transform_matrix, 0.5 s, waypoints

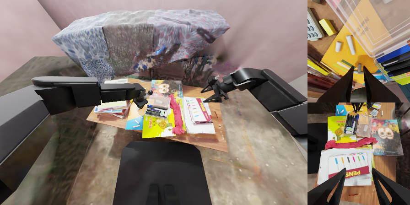R 497 -239 168, 3 58 -81, 100 -6 0, 63. L 508 145 29, -9 10 -99, -75 -66 0, 25. Base. Camera 217 23 572, 51 4 -86, 2 -100 -4
right matrix: 0.046 0.998 0.034 0.497 0.812 -0.057 0.580 -0.239 0.581 0.001 -0.814 0.168; gripper: 0.063
left matrix: 0.656 -0.750 -0.087 0.508 -0.742 -0.662 0.103 0.145 -0.134 -0.003 -0.991 0.029; gripper: 0.025
base: 0.000 0.000 0.000

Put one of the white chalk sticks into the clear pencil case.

right matrix: 0.046 0.998 0.035 0.497 0.812 -0.058 0.581 -0.238 0.582 0.002 -0.813 0.168
left matrix: 0.644 -0.760 -0.086 0.501 -0.754 -0.649 0.101 0.142 -0.133 0.000 -0.991 0.020; gripper: 0.026
